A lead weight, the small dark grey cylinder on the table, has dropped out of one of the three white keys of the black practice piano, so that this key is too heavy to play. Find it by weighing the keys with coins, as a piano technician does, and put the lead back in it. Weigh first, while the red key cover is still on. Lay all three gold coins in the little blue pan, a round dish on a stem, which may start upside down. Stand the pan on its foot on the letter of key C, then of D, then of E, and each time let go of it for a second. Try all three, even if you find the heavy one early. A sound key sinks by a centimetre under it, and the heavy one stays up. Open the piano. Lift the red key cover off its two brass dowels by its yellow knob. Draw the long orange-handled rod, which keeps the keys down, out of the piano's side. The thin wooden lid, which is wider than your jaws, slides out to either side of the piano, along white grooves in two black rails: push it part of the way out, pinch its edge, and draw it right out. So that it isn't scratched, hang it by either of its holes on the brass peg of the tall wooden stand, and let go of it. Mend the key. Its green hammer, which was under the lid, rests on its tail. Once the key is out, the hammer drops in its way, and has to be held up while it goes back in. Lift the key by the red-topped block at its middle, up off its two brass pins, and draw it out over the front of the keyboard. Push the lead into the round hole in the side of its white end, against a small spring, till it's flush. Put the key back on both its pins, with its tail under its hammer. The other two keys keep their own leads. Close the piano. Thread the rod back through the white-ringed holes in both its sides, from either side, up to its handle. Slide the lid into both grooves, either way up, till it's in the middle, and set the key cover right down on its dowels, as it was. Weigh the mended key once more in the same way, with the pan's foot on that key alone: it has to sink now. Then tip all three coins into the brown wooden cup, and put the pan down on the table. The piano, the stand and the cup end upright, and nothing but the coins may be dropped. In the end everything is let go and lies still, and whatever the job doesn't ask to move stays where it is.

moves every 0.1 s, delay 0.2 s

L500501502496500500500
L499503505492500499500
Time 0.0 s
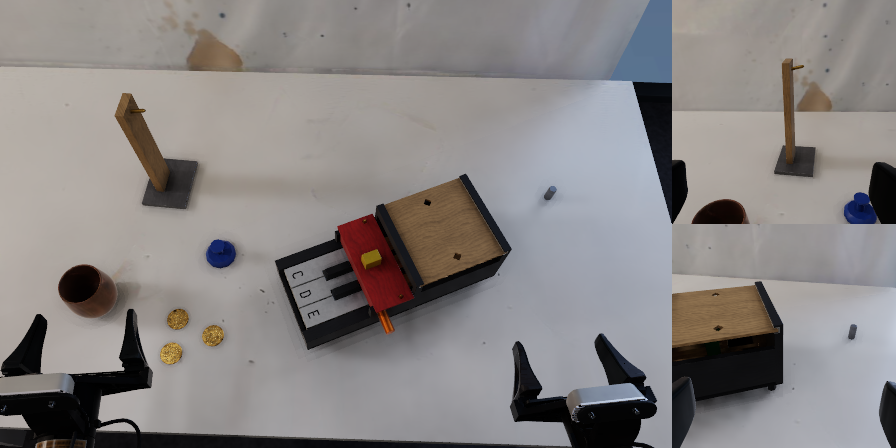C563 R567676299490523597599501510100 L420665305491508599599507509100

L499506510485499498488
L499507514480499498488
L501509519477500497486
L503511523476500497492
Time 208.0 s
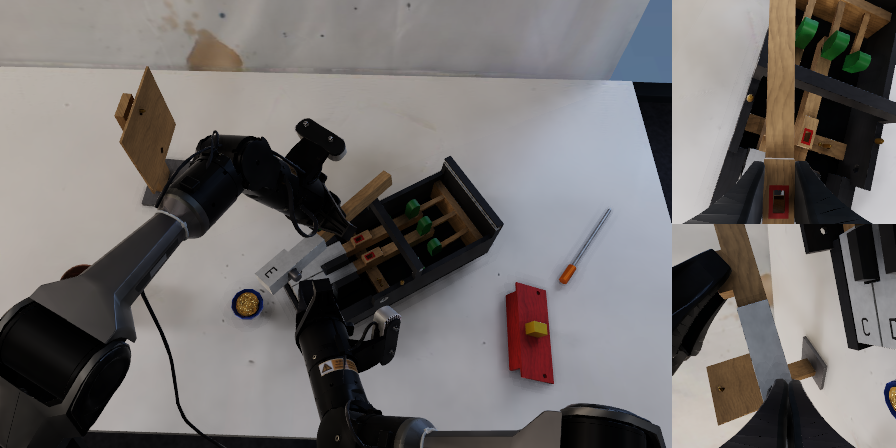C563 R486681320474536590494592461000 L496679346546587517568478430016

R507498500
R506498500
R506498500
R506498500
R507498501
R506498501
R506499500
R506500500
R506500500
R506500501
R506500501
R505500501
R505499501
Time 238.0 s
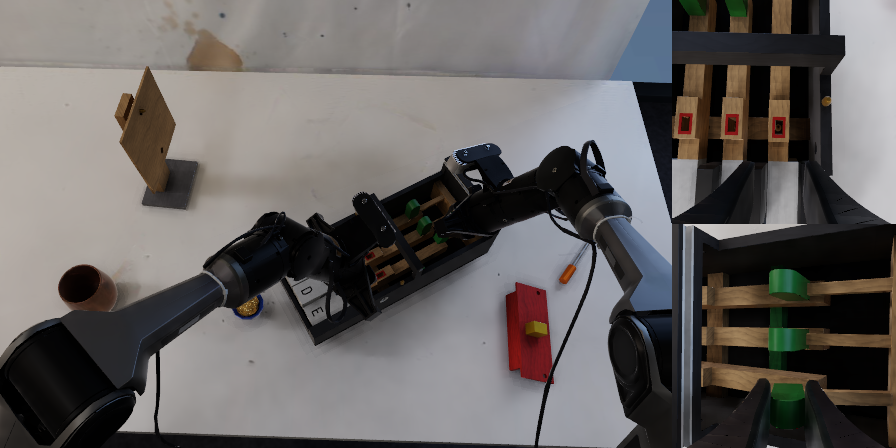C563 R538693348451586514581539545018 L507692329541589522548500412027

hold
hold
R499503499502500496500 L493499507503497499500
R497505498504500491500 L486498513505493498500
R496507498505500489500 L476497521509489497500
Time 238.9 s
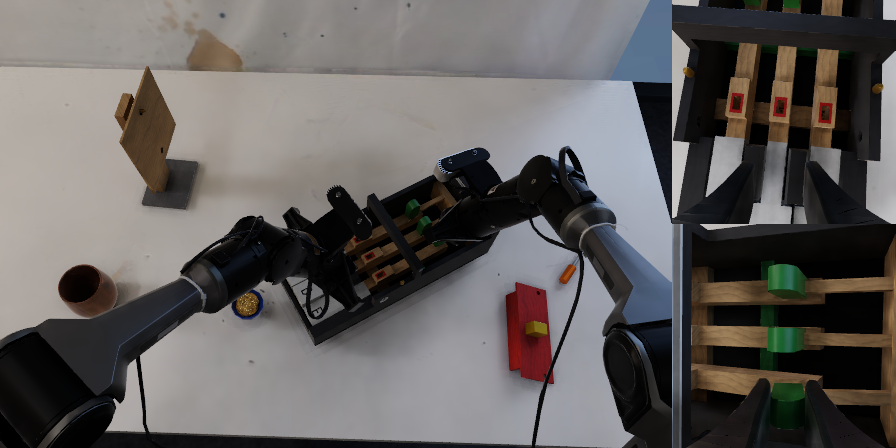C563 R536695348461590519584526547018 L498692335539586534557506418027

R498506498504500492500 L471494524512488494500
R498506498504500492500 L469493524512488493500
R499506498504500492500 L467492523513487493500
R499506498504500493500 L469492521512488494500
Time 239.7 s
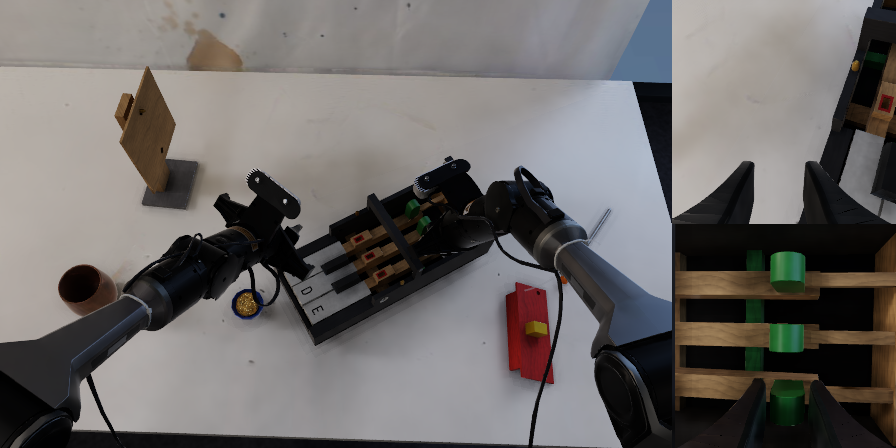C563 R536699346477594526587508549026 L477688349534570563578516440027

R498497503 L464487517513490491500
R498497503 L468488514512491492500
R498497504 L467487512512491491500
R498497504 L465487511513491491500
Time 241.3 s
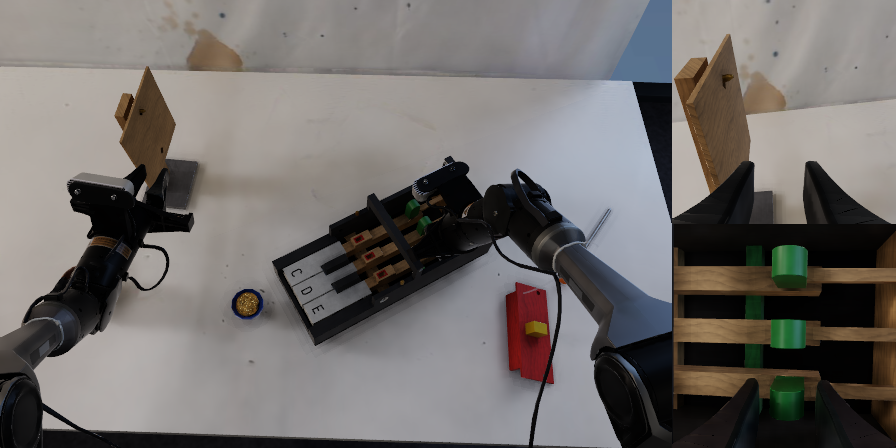C563 R535699346477594527587507549030 L429673362515522596599505484027

L490500501503499495500
L493501501503499496500
L493501502503499496500
L493500503503499496500
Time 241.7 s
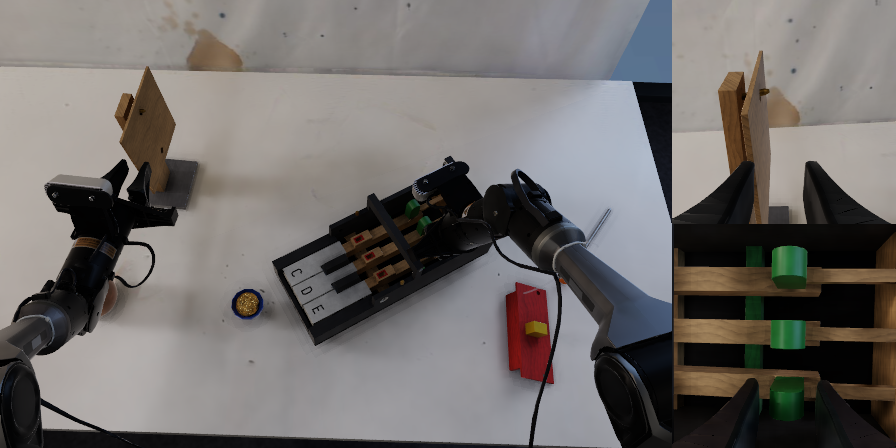C563 R535699346477594527587507549030 L423671363512516598599502488027

L493500503503499496500
L493500503503499497500
L493498504503499497500
L496499503502500497500
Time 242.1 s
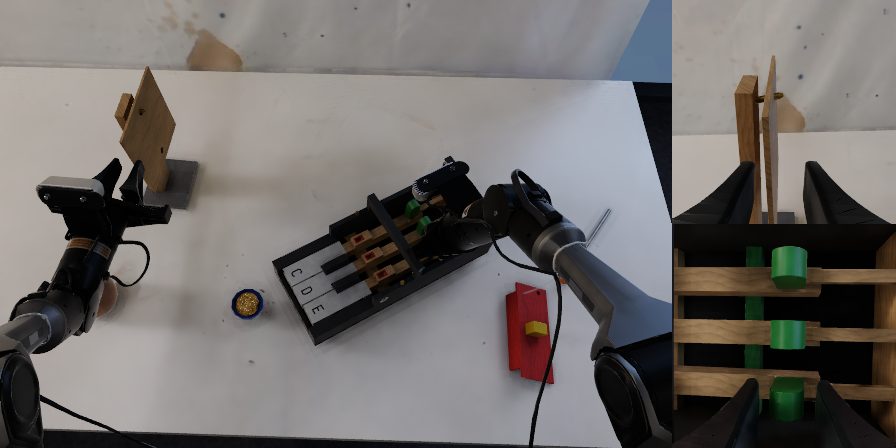C563 R535699346477594527587507549030 L420671363511514598599500489027

L498499503
L500499503
L500499503
L501499503
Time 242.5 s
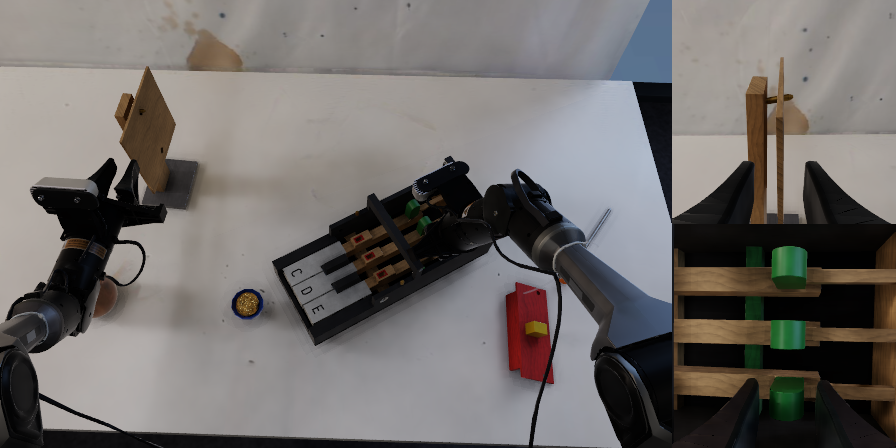C563 R535699346477594527587507549030 L419671363510513599600499490027

L501499503
L501499503
L501499503
L501499503
L501500503
L500500502
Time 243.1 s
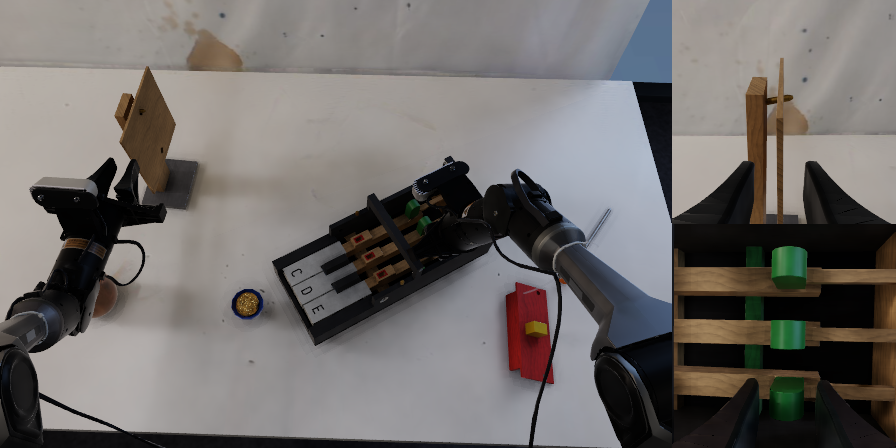C563 R535699346477594527587507549030 L419671364510513599599498490027

hold
hold
hold
R501485500500501500500 L500499507503500500500
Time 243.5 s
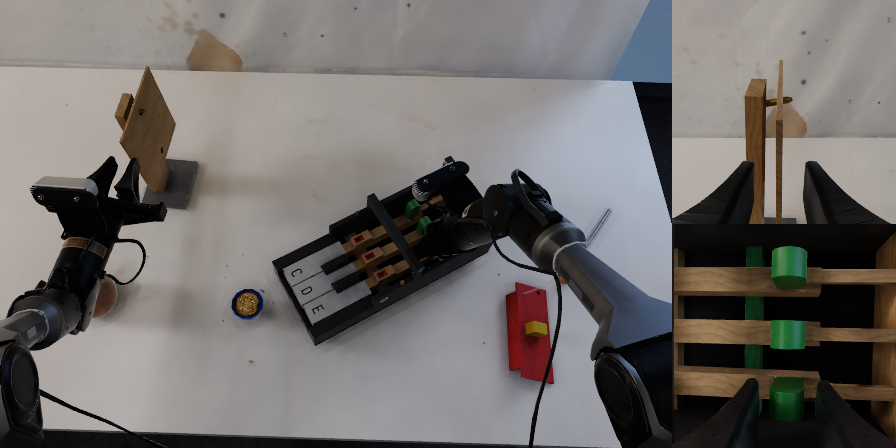C563 R535699346477594527587507549030 L419671364511512599599497490027

R502470499 L501497514506500500500
R503466497499502500500 L501496516506499500500
R515480488497509499500 L501495519508499500500
R527495481495517498500 L501495522509499499500
R537509478494522498500 L501495521509499499500
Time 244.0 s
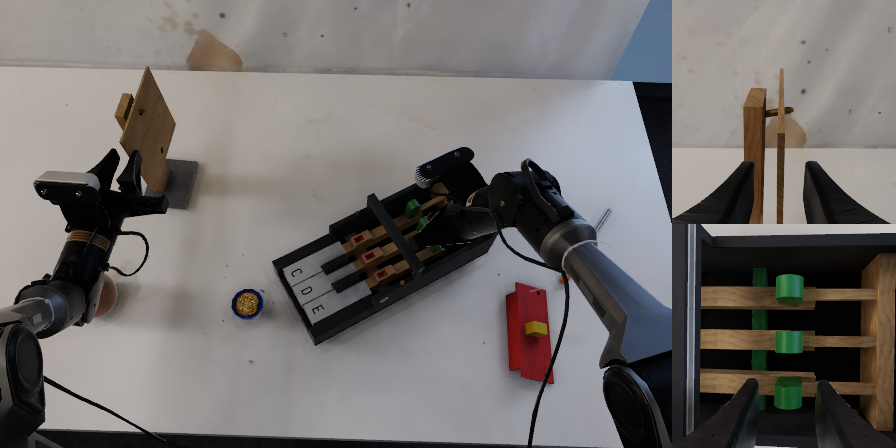C563 R535690347477593530588507547030 L419671368511507599599497489027

R542516477494524498500 L501495519508499500500
R543519482496525498500 L501496514506499500500
R543519488498525498500 L501496511505499500500
R544519494499525498500 L500497508504499500500
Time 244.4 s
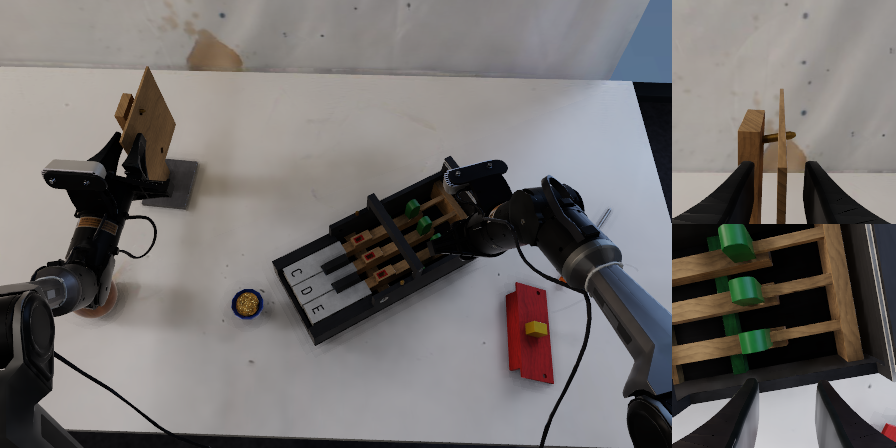C563 R545691341485594530596506526030 L420670375511498599599496489027

R545520498499525498500 L500498507503499501500
R545520500499525498500 L500498504
R545521501499525498500 L500498502
R532518500498517498500 L500498500
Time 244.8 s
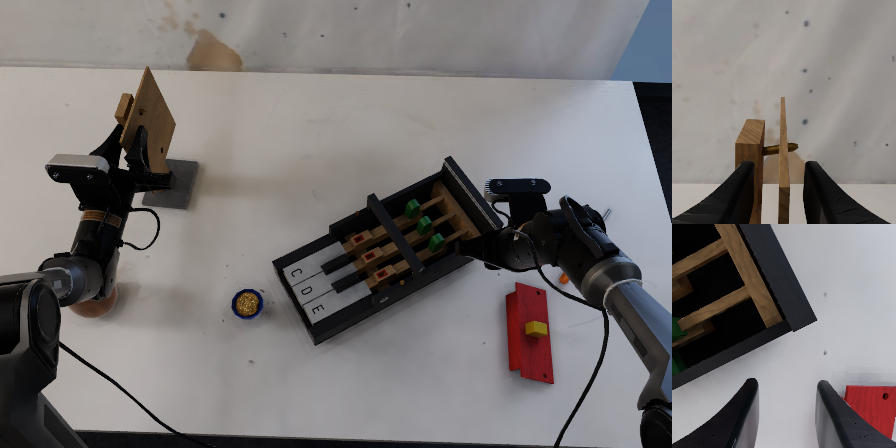C563 R559695339496594532600504499030 L420669378510495599599496489027

R531521500498517498500 L500498500
R535524500498519498500 L501498500
R529521499497516499500 L501498500
R532522499497517499500 L501498500
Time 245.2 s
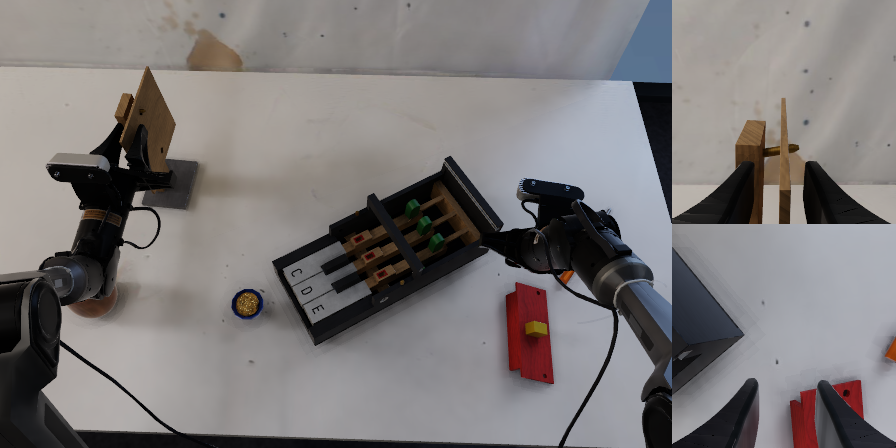C563 R569699340505594534597503478030 L420669378510495599599497490027

R534524499497518499500 L500498500
R528521498498515499500 L500498500
R528521498498515499500 L500498500
R526520497498514499500 L500498500
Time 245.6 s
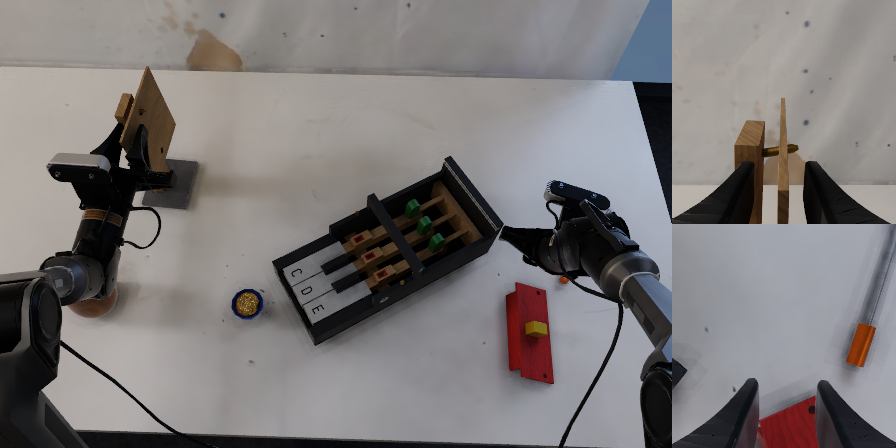C563 R579704341512594532591502459030 L420669378510495599599497490027

R526520497498514499500 L500498500
R522518496497511499500
R518516496497509500500 L501498500501500500494
R516515496497508500500 L501498500501500499494
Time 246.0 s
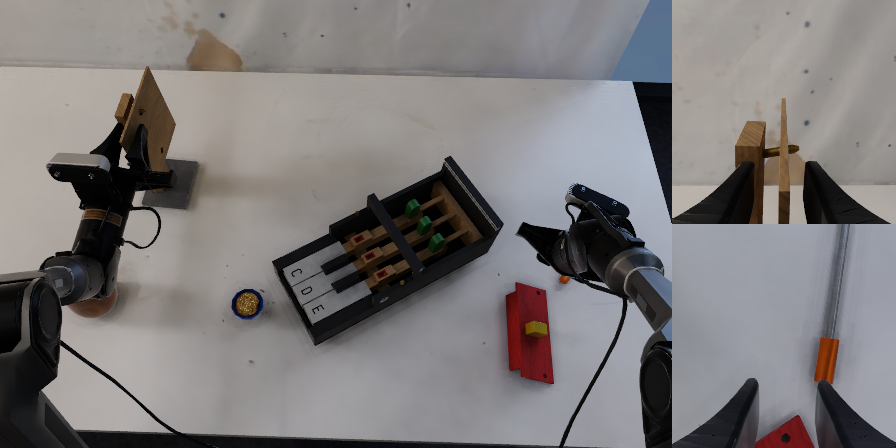C563 R587708342518593531584502446030 L420669378510495599599497490027

R514512497498507500500 L501498499501500499488
R512511498498506500500 L500499499501500500488
R512510499499506499500 L500499499501500500491
R511510499499505499500 L500499499501500500494
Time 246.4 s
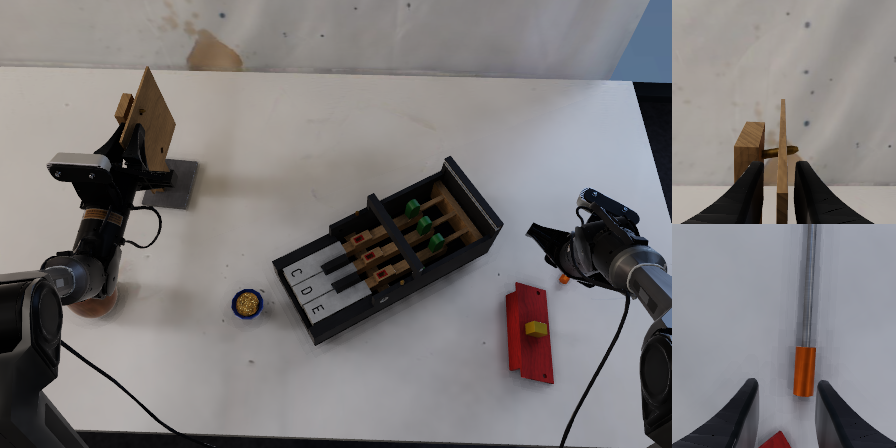C563 R591710341520594528580501440030 L420669378510495599599497490014

R508508498498504500500 L500497499501500500495
R505507497 L500496499
R504506497 L500495499
R503506496 L500495498
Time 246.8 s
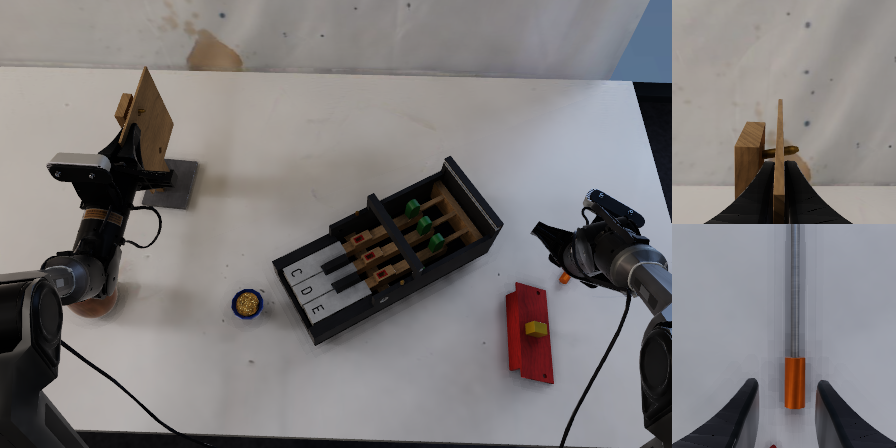C563 R593711341522593528577501436030 L420669378509495599599497490004

R503507496 L500495498501500500504
R503507496 L500495498
R503507495 L500495498
R503507495 L500495498
R503507495 L500495499
R502507495 L500495499
R502507495 L500496499
R502505496 L500495499
R502505496 L500495498
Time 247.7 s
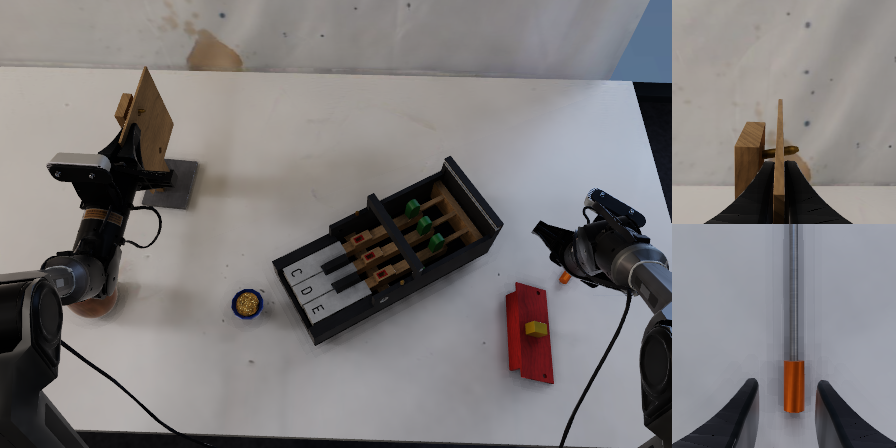C563 R593712342522593528577501436030 L420669378509495599599497490004

R502505496 L500496498
R502505496 L500496499
R501505496 L500495499
R501505496 L500495498
R501503497 L500495499
R501503497 L500496499
R501503497 L500496498
R501503497 L500495498
R501503497 L500495499
R501503497 L500496499
R501502497 L500495499
R501501498 L500495498
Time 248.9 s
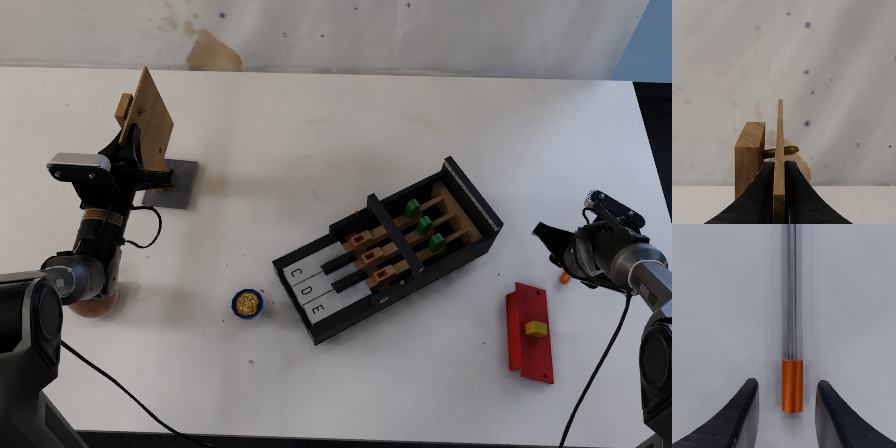C563 R593712341522594527576501436030 L420669378509495599599497490004

L500496498
L500495499
L500495499
L500496499
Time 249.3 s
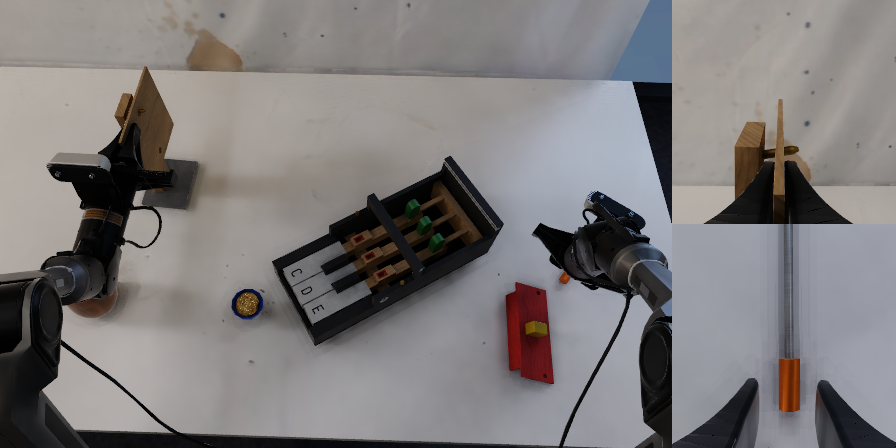C563 R593713341522594526576500435030 L420669378509495599599497490004

L505493498
L511490497502501500500
L517489497
L520491496
L526496499498502495500
L530502502495504491500
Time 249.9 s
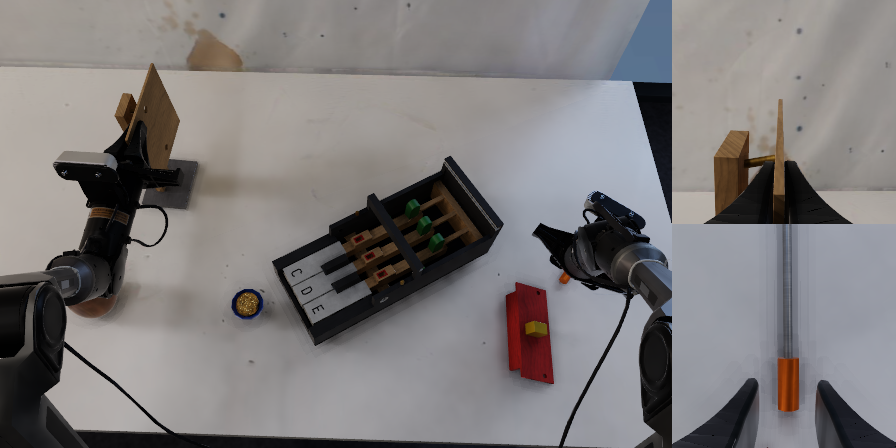C563 R594713341522594526576500435030 L424667378511493599599497489004

L531510507492507485500
L530514511490508482500
L529515514489509480500
L529520514488510479500
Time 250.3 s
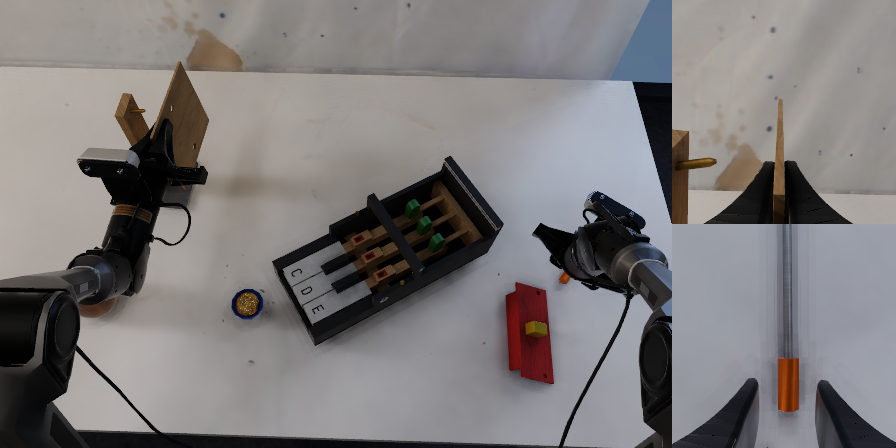C563 R594713341522594526576500435030 L434667379515494599598487484004

L531522514487511479500
L533523514487512480500
L534522514487512480500
L534521513487511481500
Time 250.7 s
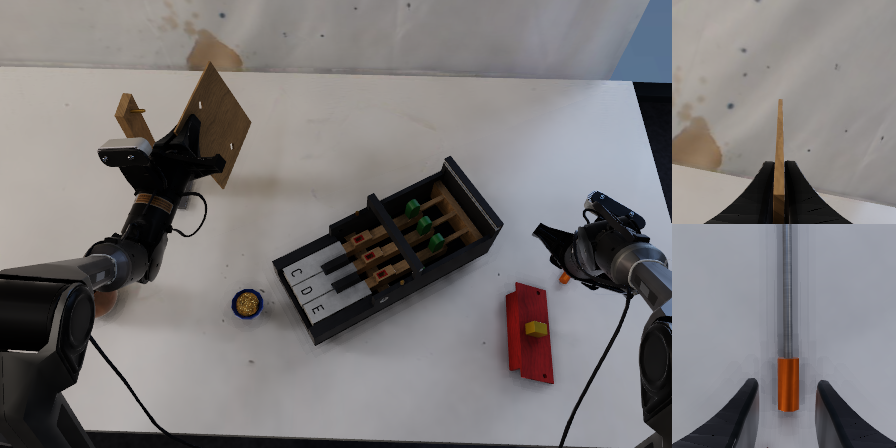C563 R594713341522594526576500435030 L443670383524499597590462477004

L534520513487511481500
L534520512487511481500
L534520512486511481500
L534520512486511481500
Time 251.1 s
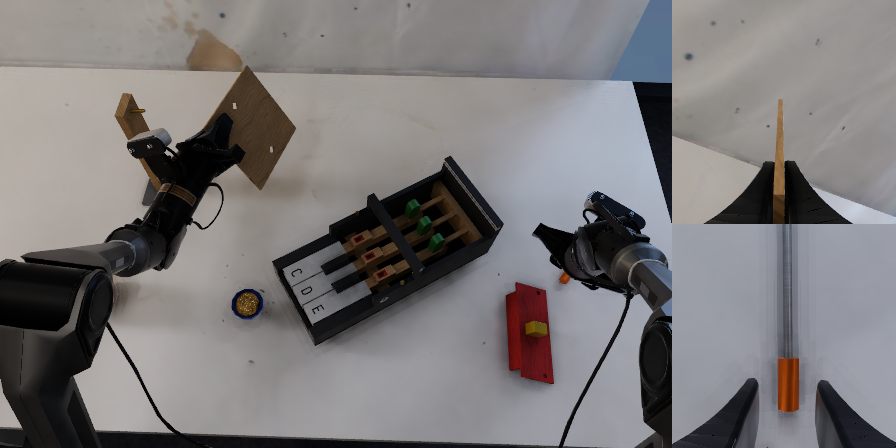C563 R594713341522594526576500435030 L454675388535502594576441473004

L534519512486511481500
L533519512486510481500
L533518511486510481500
L533518511487510482500
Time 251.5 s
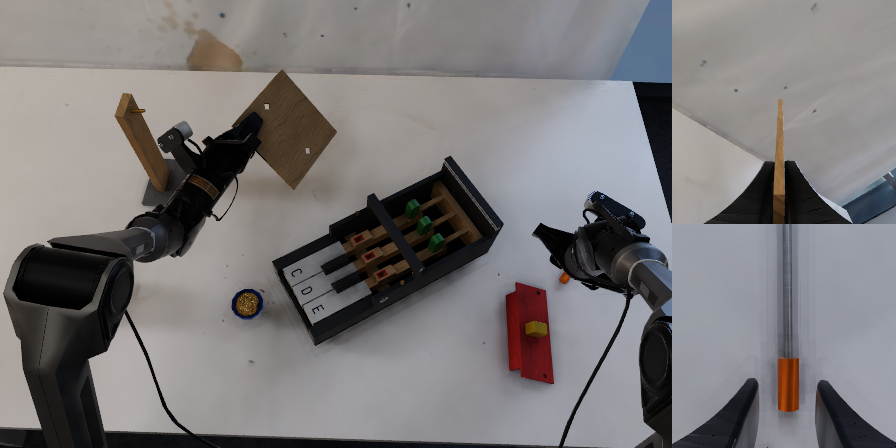C563 R594713341522594526576500435030 L465680391547504588556422474004

L533518511487510482500
L533517511487510482500
L533516510487511482500
L533515510487511482500
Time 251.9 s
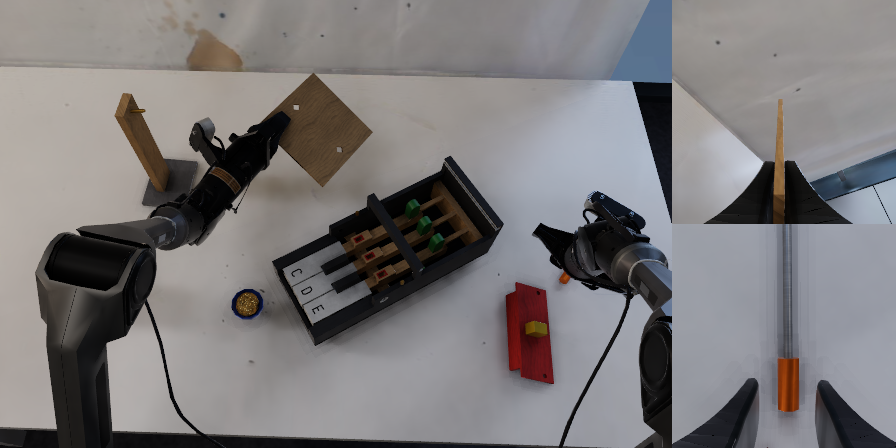C563 R594713341522594526576500435030 L476684395556503582534408480004

L533514509487511482500
L531511508488510483500
L523508505491507488500
L519505501494506492500
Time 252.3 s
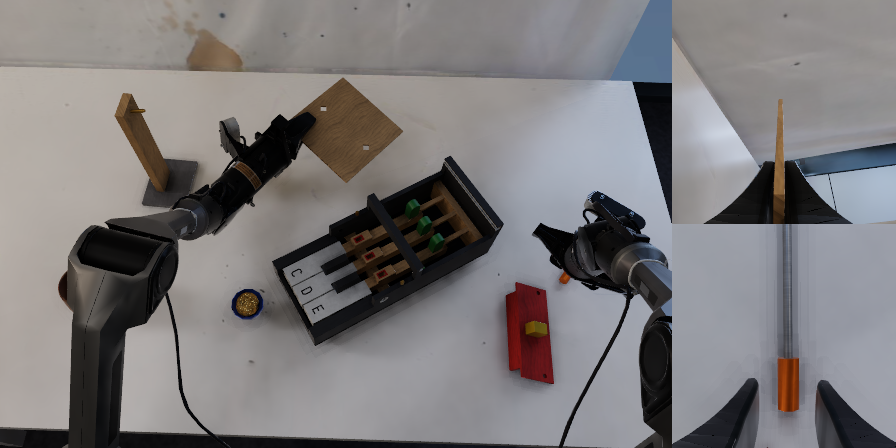C563 R594713341522594526576500435030 L486689399565501576512401491004

L517503498496506495500
L516502496497506497500
L514502496498506498500
L509502497499504499500
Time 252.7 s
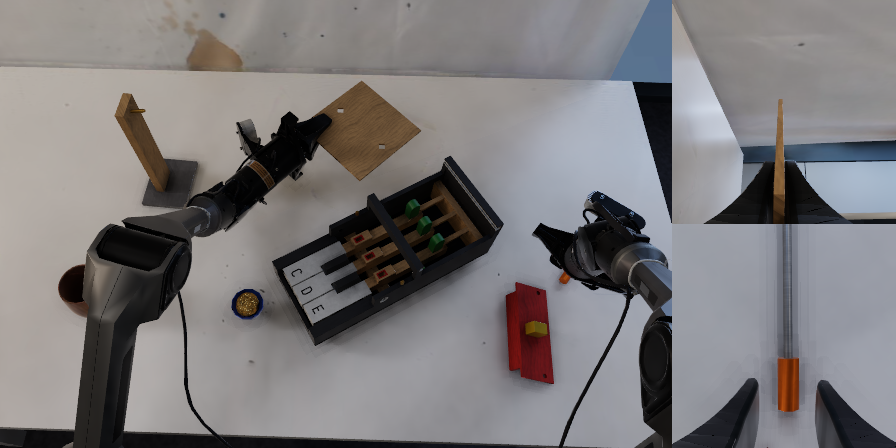C563 R594713341522594526576500435030 L492691399570499571501400498004

L507502497499503500500
L507502496499503501500
L509501495499504501500
L510501494500504501500
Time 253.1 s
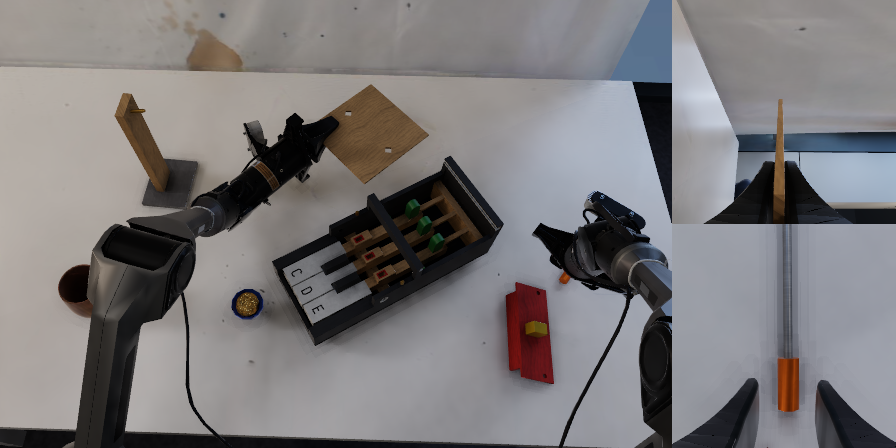C563 R594713341522594526576500435030 L495691398573498569499400499004

L508501495500504501500
L505501497
L503501499
hold
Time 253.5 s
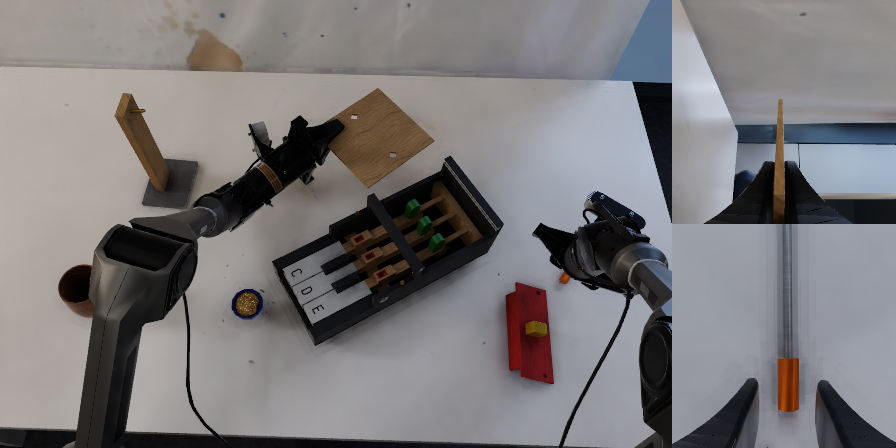C563 R594713341522594526576500435030 L497691396575498566498400499004

hold
hold
L501502500
L500502500
L500502500
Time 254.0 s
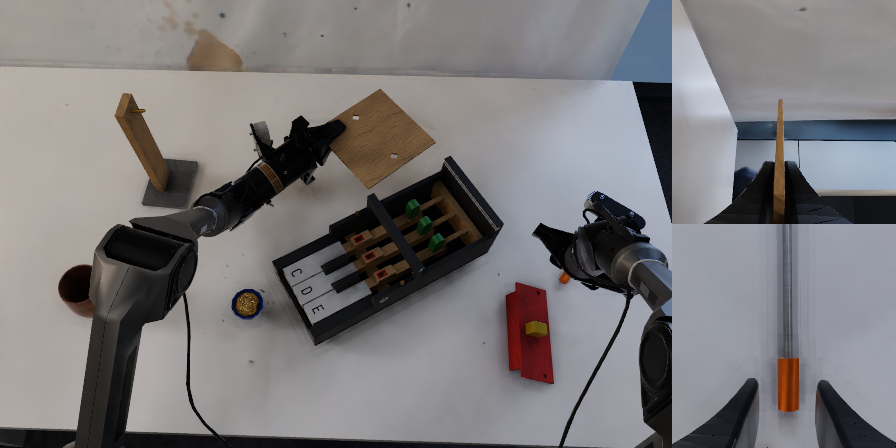C563 R594713341522594526576500435030 L498691396576498565498400499004

L500502501
L500502501
hold
L499502501
L500502501
R500509500 L500502500
R500517500500499500500 L499502501
R500520500 L499502501
R500519500 L499503501
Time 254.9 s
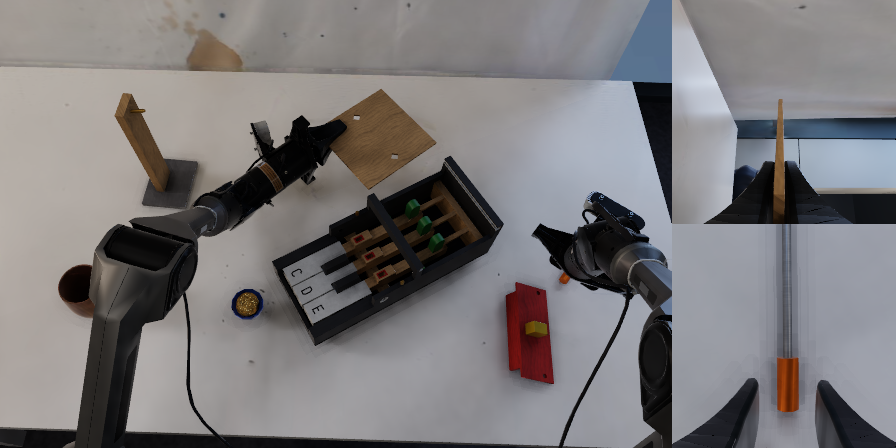C563 R594714341522594525576500435030 L498691396576498565498400499004

R500515500 L499502501
R500512500 L499502501
R500510500 L499502501
R500508500 L499502501
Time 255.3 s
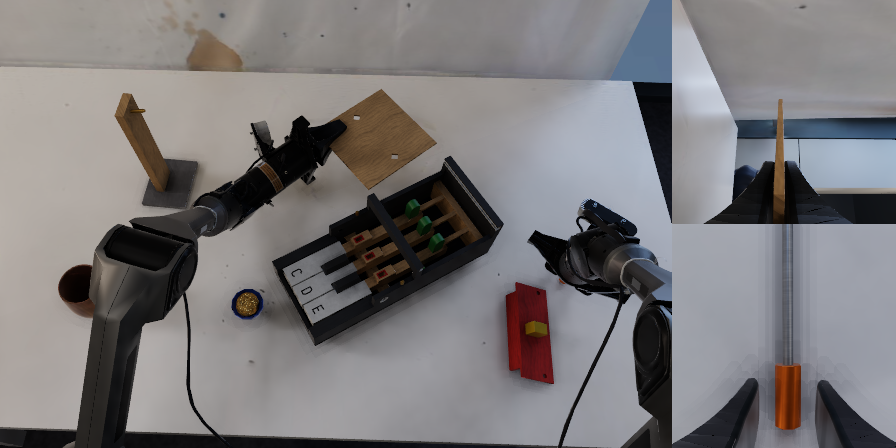C563 R594719341522594525577499436030 L498691396576498565498400499004

R500505499 L499502501
R500503499 L499502501
R499503499 L499502501
R499502499
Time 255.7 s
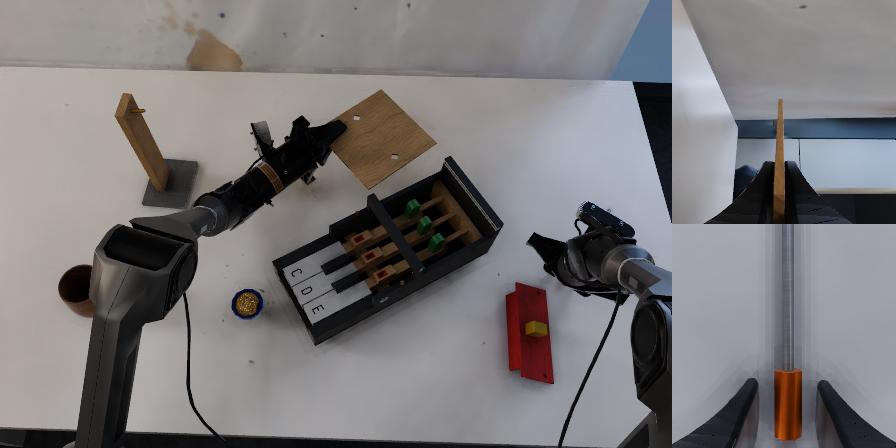C563 R594721341522594525577499436030 L498691396576498565499400499004

R499502499
R499502499
R499502499501499500492
R499502499501499500492
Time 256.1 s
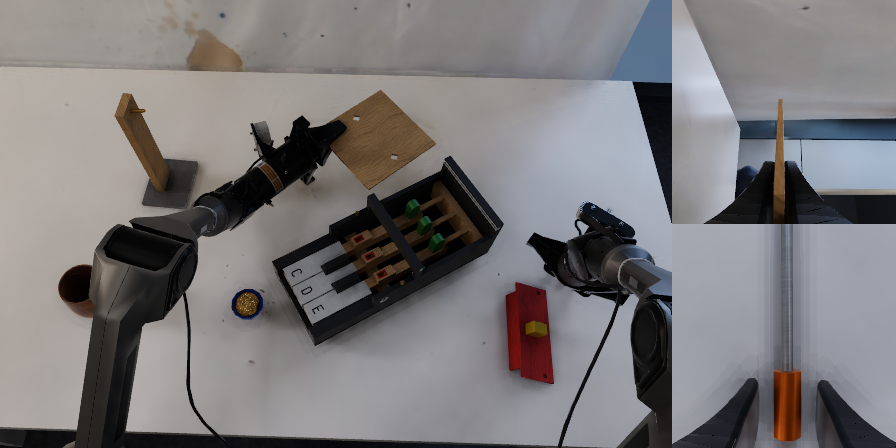C563 R594721341522594525577499436030 L498692396576499565499400499004

R499502499501499500485
R499502498500499500486
R500501498500500500489
R500502497499500500491
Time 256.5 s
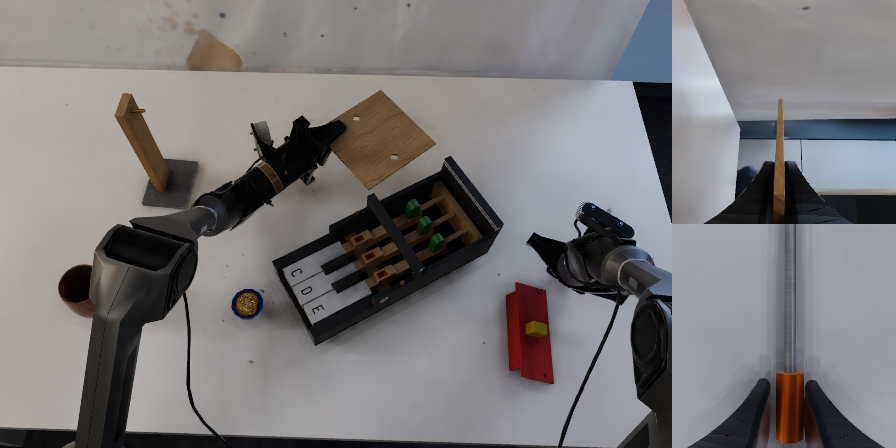C563 R594721341522594527577500436016 L498692396576499565499400499004

R500502497499500500495
R500502497500500500495
R496485493499498499495
R492468488499496499490
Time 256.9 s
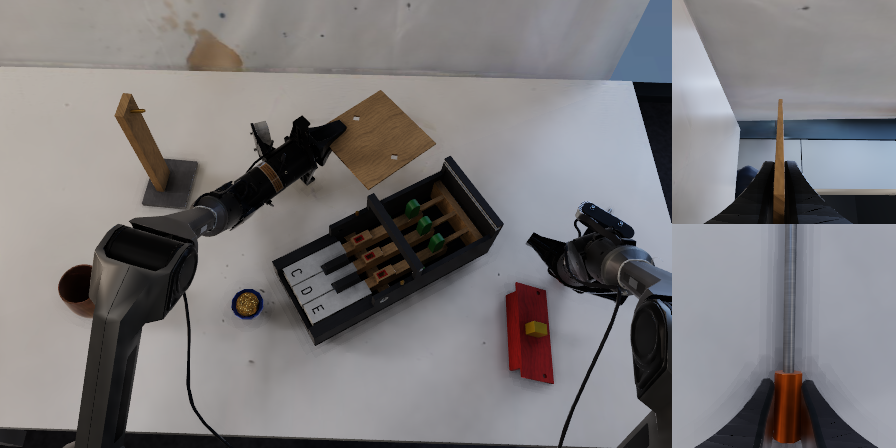C563 R594721341522594527577500436014 L498692396576499565499400499004

R483466479499491498490
R475472471499488498490
R470480467498485498490
R478487477499489499490
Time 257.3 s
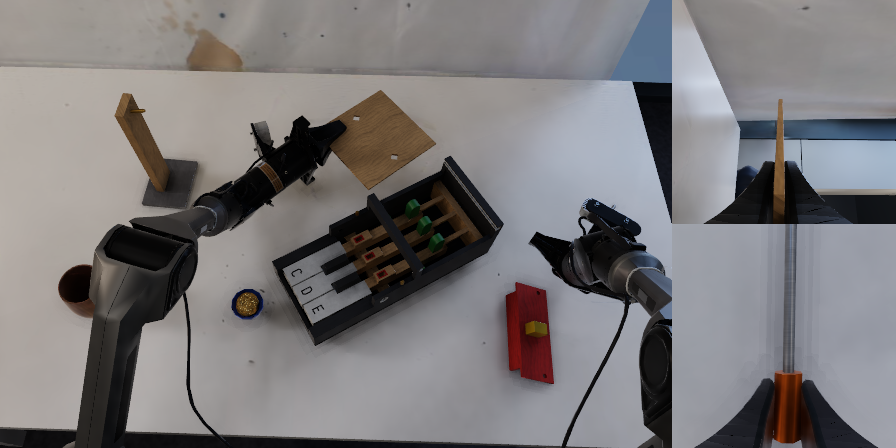C563 R592714338522594527580499440014 L498692396576499565499400499004

R479488476499489499490
R476488473499488498490
R472486467499485498490
R479489476499489498490
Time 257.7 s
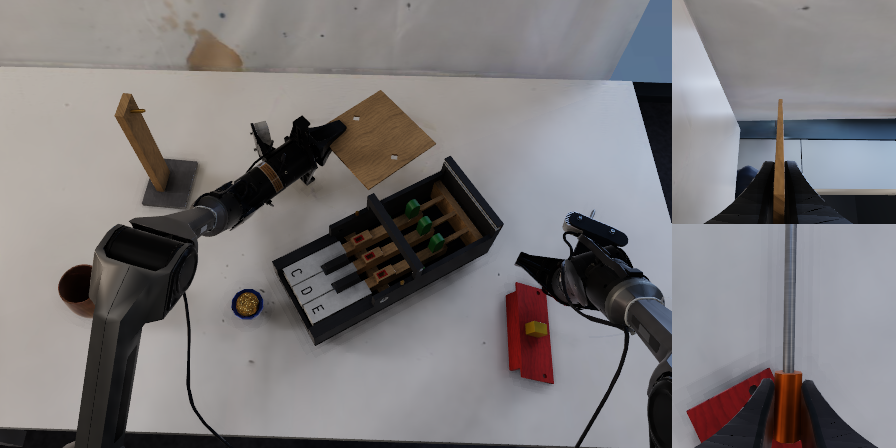C563 R584709330519594529587497451014 L498692396576499565499400499004

R480492475499489499490
R477493471499487499490
R472493465500484499490
R480495474500489499490
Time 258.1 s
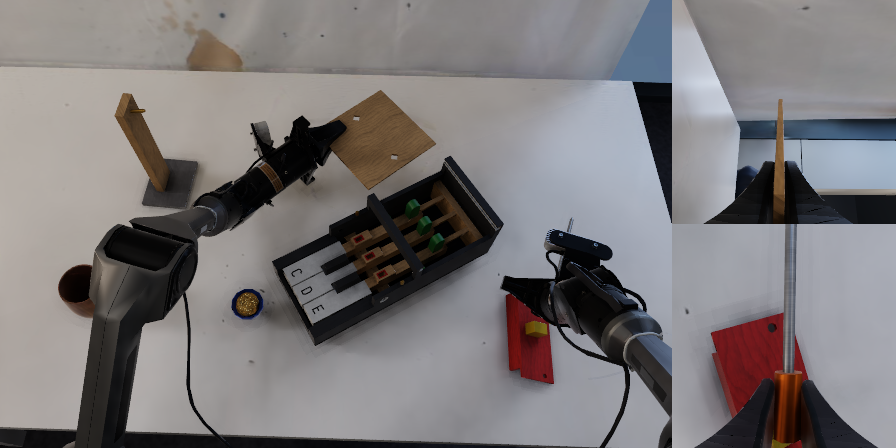C563 R577706321517594530593495463014 L498692396576499565499400499004

R481497474499489499490
R478498471499487500490
R475498466499485500490
R473499464499483500490
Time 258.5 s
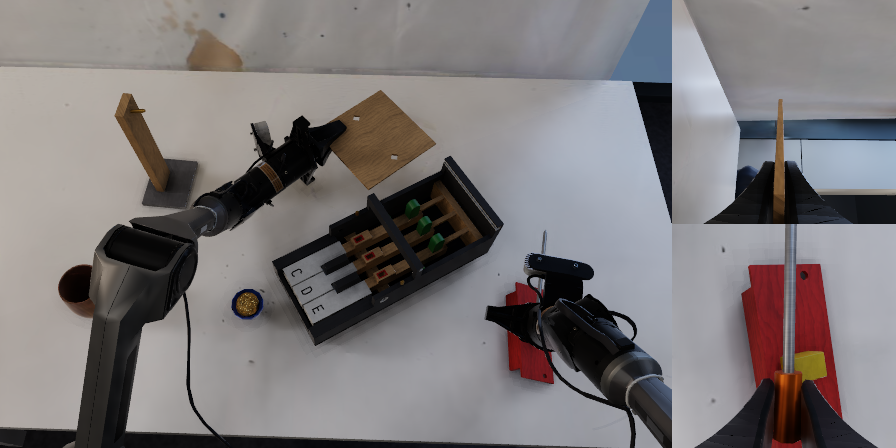C563 R570704313514594532597494476014 L498692396576499565499400499004

R473500463499482500490
R477501468499484500490
R476501468499484501490
R473501467500483502490
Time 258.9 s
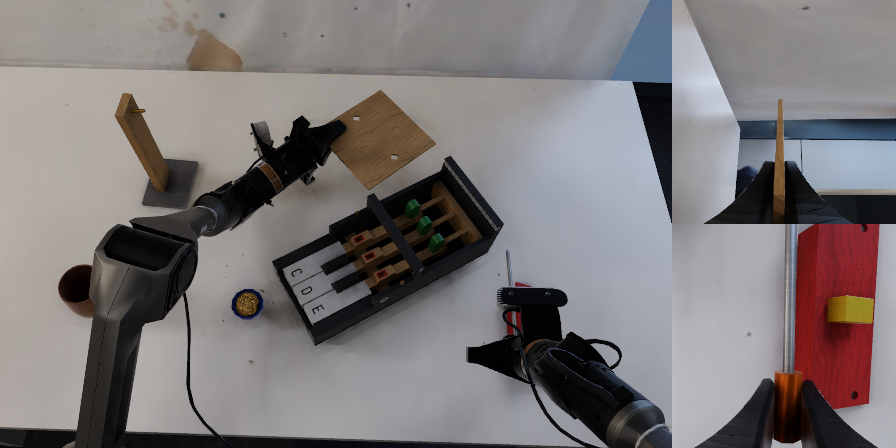C563 R561704302507594534600494496014 L498692396576499565499400499004

R479501474500486502490
R478501474500485502490
R475500473500482502490
R480500479499487502490
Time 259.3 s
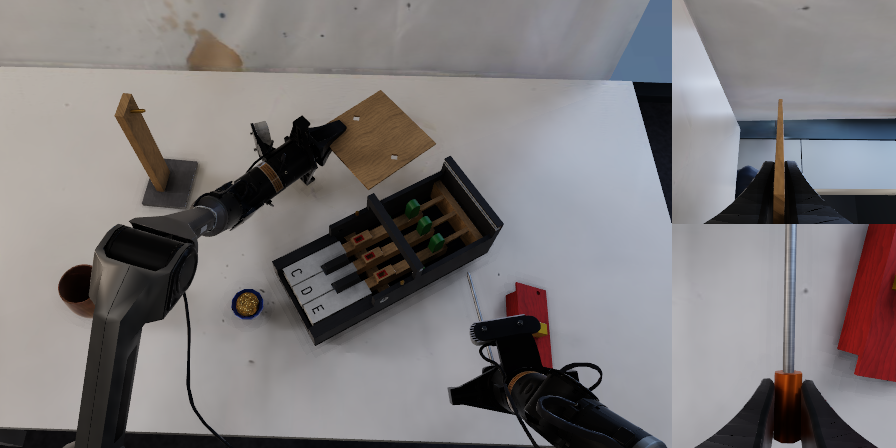C563 R553704294499594534599495515014 L498692396576499565499400499004

R481500481500487502490
R481500482500487502490
R483499484500488502490
R485499487501489502490
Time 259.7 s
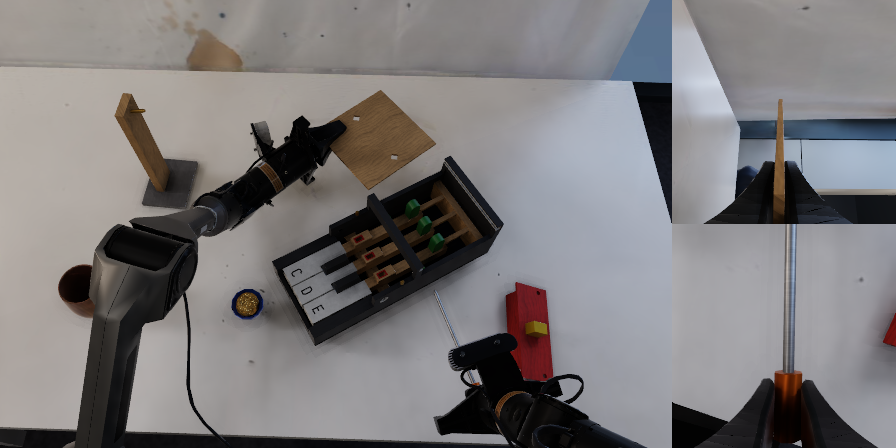C563 R545704287492594533595497532014 L498692396576499565499400499004

R485498489501490503490
R488498491501492503490
R489498497501494502490
R488498500501495502490
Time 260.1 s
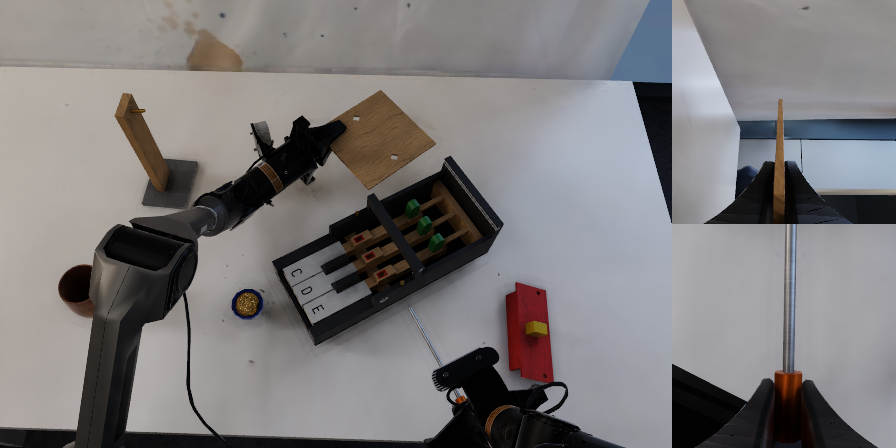C563 R540704283487594532590498543014 L498692396576499565499400499004

R488498502501495502490
R487498504501496503490
R488498506501497502490
R490498505
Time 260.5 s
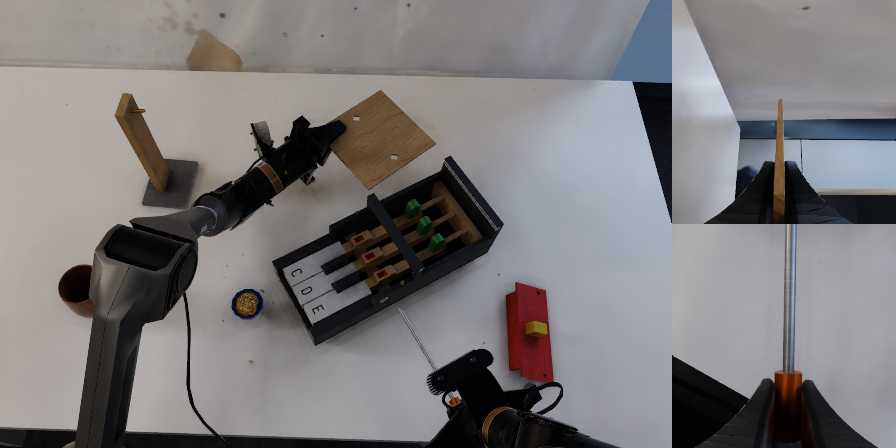C563 R538704283484593532589499546014 L498692396576499565499400499004

R491498506
R492498506
R493498504
R494498502
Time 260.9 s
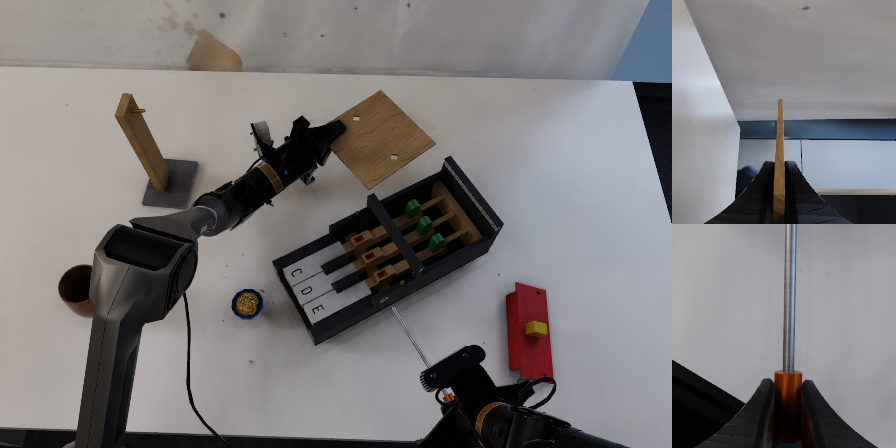C563 R536704285484593532588499548014 L498692396576499565499400499004

R494498501
R495498501
R495497501
R495497501
R495498501
R495498501
R495498501
R495498501
R495498501
R495498501
R496498501
R497499501
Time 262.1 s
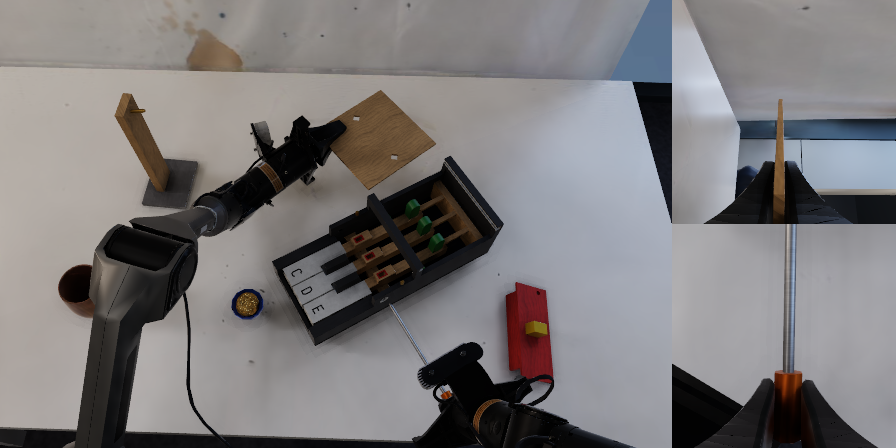C563 R536704285483593532588499548014 L498692396576499565499400499004

hold
hold
hold
hold
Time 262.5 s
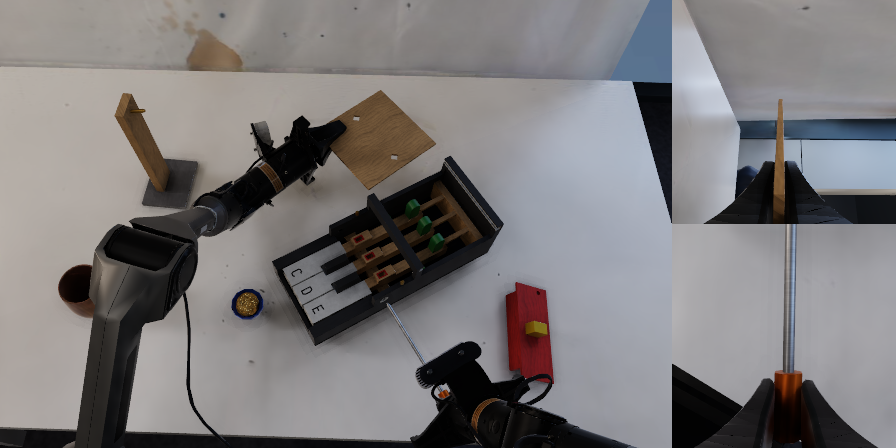C563 R535704286482593532588500548014 L498692396576499565499400499004

hold
hold
hold
hold
